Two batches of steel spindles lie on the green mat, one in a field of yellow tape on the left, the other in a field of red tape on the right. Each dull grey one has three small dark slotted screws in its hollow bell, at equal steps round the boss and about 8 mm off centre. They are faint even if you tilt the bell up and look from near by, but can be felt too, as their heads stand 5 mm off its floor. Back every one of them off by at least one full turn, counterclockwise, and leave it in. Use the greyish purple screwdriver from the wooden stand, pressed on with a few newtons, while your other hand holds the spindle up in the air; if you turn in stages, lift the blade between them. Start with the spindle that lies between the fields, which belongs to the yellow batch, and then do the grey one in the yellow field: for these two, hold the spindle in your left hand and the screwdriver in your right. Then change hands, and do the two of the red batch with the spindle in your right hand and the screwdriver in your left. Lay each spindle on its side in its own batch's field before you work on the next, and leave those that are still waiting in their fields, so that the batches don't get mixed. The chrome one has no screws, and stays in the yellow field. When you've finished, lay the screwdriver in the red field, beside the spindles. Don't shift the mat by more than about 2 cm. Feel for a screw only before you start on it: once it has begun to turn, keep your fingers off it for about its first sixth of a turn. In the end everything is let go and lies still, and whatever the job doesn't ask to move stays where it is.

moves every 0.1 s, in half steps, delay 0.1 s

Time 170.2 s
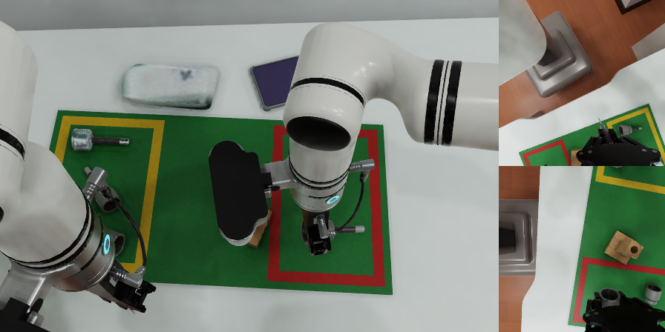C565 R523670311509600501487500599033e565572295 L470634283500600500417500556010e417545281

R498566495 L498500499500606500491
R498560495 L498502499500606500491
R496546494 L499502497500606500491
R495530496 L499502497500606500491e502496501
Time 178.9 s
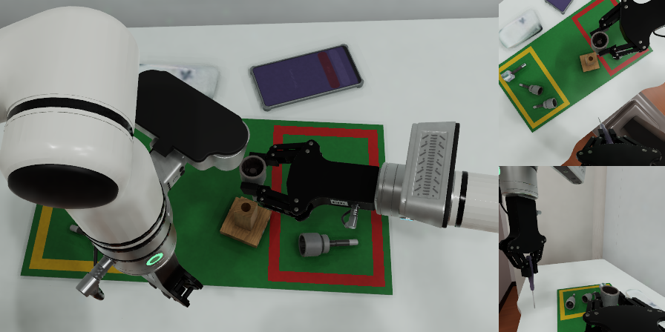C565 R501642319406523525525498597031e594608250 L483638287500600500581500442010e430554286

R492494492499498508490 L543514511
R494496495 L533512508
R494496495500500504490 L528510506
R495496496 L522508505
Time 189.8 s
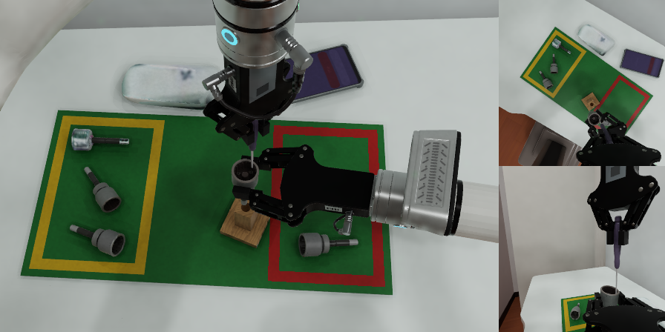C565 R499640318405518524524500597031e592609249 L502617319500600500583500555010e464541284

R503508503 L489498495500528500491
R502506501 L494496499500564500491
L497496501498594499491
L500498500498602499491
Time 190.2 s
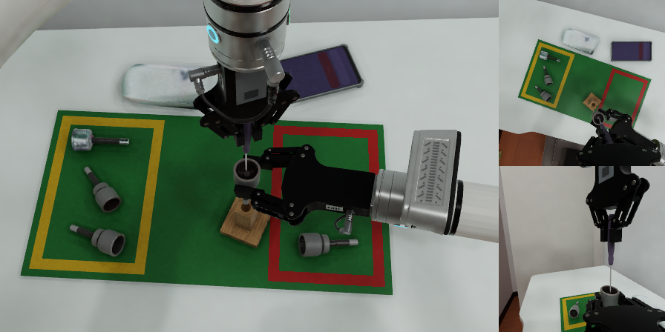C565 R500640318405518525525500597031e592609249 L501617319500600500599500512010e462541285

L501498498500602500491
L502498496500602500491
L501498498500602500491
L497498501500600500491
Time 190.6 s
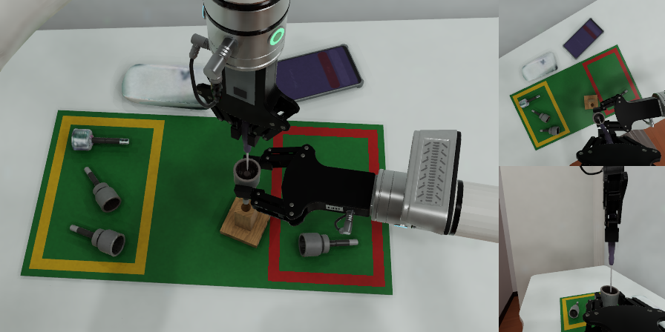C565 R500640318405518525525500597031e592609249 L501617318500600500579500439010e462541285

L498498499500600500491
L498498499500602500491
L498498499500602500491
L497498501500600500491
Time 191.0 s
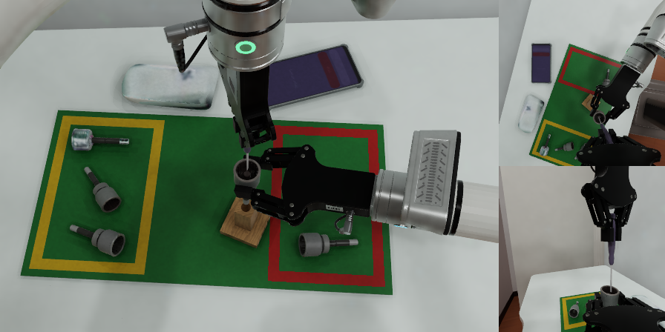C565 R500641318405518525525500597031e592609249 L501617318500600500513500401010e461542285

L497498501498600499491
L498496499498600499491
L501498498500602500491
L501498498500602500491
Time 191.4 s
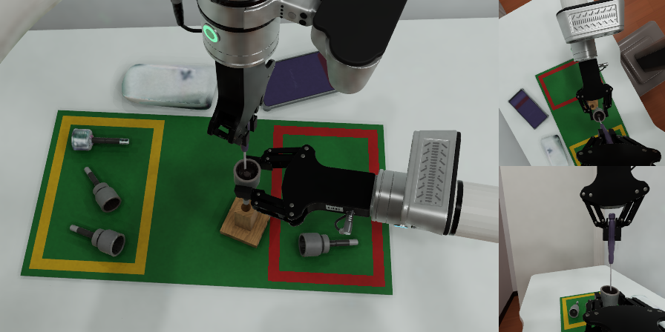C565 R500641318405518525525500597031e592609249 L500617319500600500440500420010e461542285

L500498500500602500491
L500498500500602500491
L501498498500602500491
L501498498500600500491
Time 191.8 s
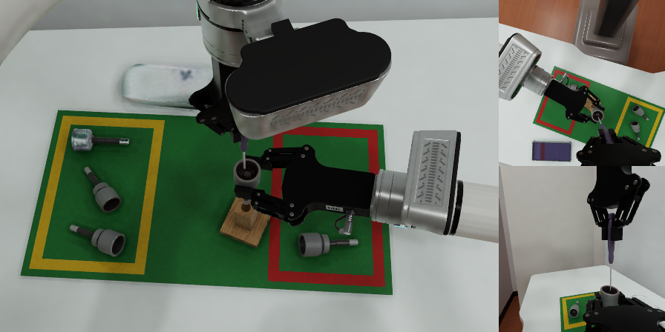C565 R500641318405519525525500597031e592609249 L500616319500600500401500485010e461542285

L501500498500600500491
L499500497500602500491
L499500497499602502491
L500498500500602500491
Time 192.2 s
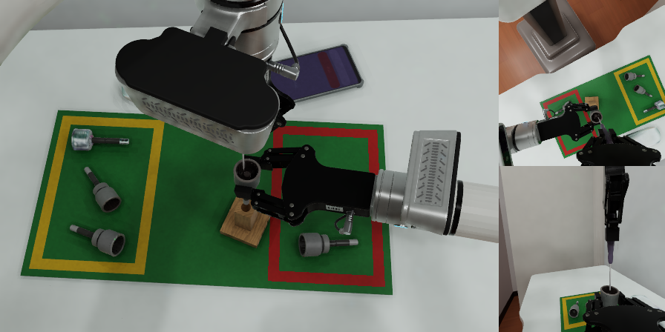C565 R500641318405519525525500597031e592609249 L500617319500600500419500559010e461542285

L501498498500602500491
L501498498500602500491
L499498502500600500491
L499500502500556500491
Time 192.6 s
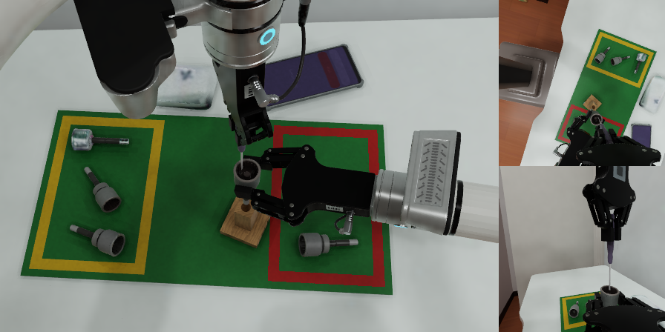C565 R500641318405519525525500597031e592609249 L500617319500600500484500599010e461542285

L499504502500512500491
L501508498
L501510498
L501506498
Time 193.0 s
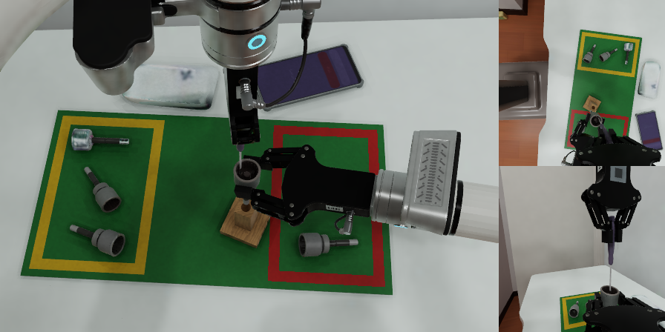C565 R500641318405519525525500597031e592609249 L500618319500600500489500599010e461543285

hold
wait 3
L500500500
L500504500
L500508500
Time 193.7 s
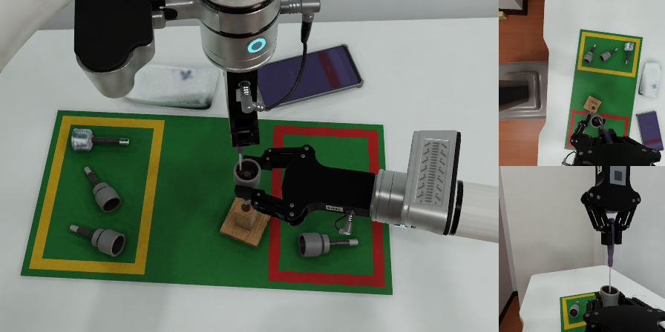C565 R500641318405519525525500597031e592609249 L500618319500600500489500599010e460543285

L498508499
L498506499
L498504499
R499496502
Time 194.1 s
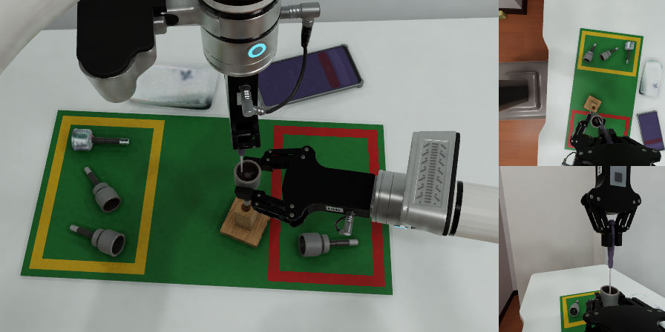C565 R500641318405519525525500597031e592609249 L500619319500600501489500599010e460544285

R497496501
R497496501
R498496499
R500496500
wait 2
L497500501500452500491
L497500501500404500491
L500500500498392499491
L500500500498392499491
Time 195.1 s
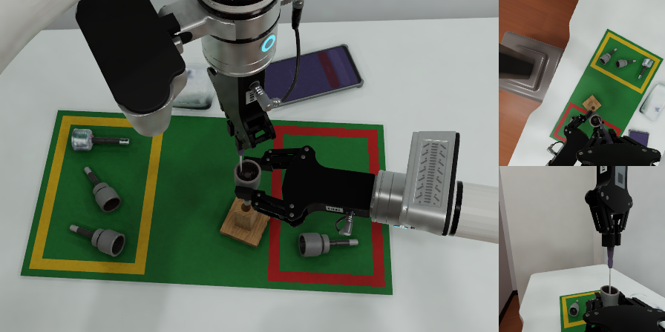C565 R500641318405519525525500597031e592609249 L499620319500600500437500578010e460544285

L500500500500392500491
L501500498500392500491
L500500500500392500491
L500500500500392500491
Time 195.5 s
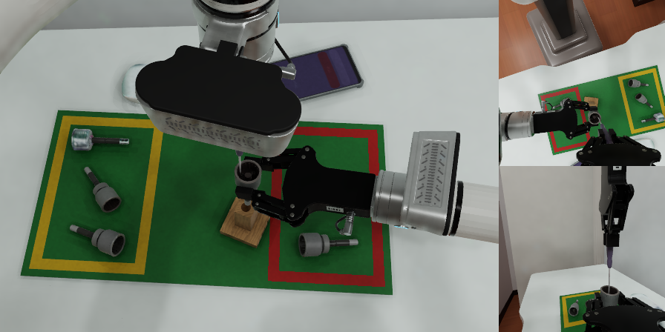C565 R500641318405519525525500597031e592609249 L499620319500600500400500506010e460544285

L500500500500392500491
L502500501500392500491
L502500501501392498491
L503498499501392498491
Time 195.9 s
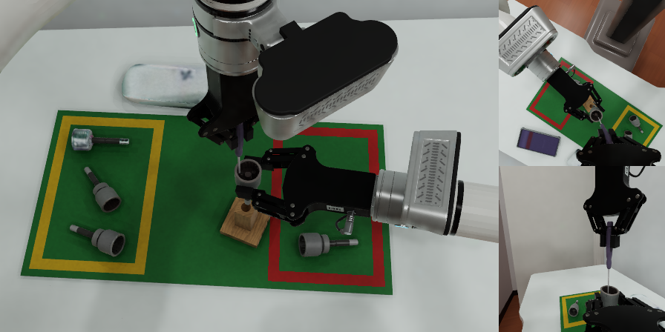C565 R500641318405519525525500597031e592609249 L499620319499600500429499430010e460544285

L502498501501392498491
L504498502501392498491
L504498502501392498491
L503498503501392498491
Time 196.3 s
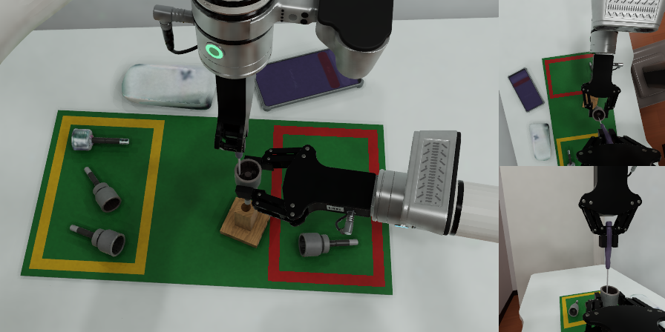C565 R500641318405519525525499597031e592609249 L499620318500600500504500400010e459544286

L503500503500392500491
L503500503502392501491
L503498503502392501491
L500498504502394501491
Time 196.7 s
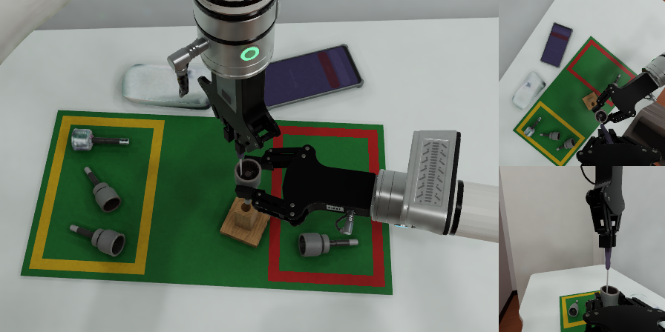C565 R500641318405519525525500597031e592609249 L499620318500600499576500435010e460543285

L500498504502392501491
L499498506502390501491
L499498506502392501491
L498498505502392501491
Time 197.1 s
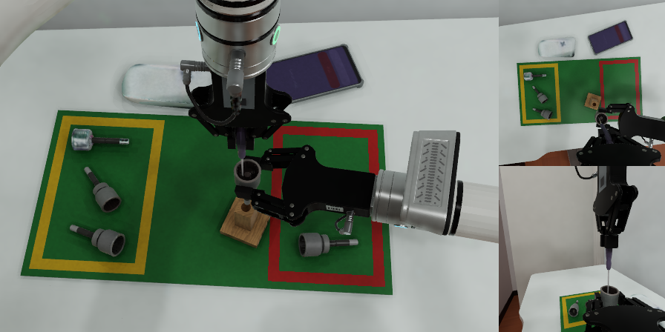C565 R500641318405519525525500597031e592609249 L500620318500600499599500513010e460543285

L498498505502392501491
L496498505502392501491
L496498505502392501491
L496500505500392500491
